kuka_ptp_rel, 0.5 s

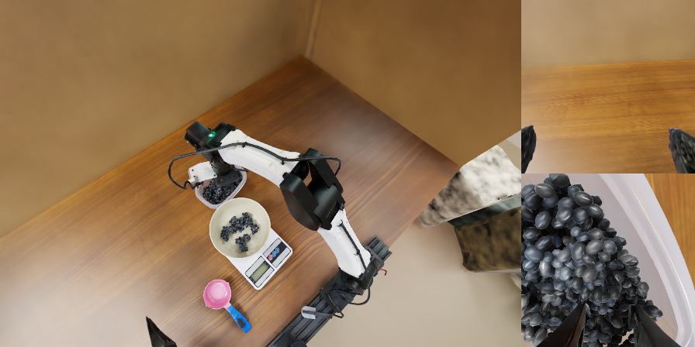R joints 13 131 111 -62 1 -59, 467 -148 60, 14 1 -99, 94 -31 13, 28. L joints 2 2 0 -6 6 3, 244 240 167, 99 -7 -11, -8 -100 -5, 96. Camera 144 -32 766, 33 -28 -90, -64 -77 0

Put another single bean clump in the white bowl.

R: GRIP(27.8)
L: GRIP(96.0)
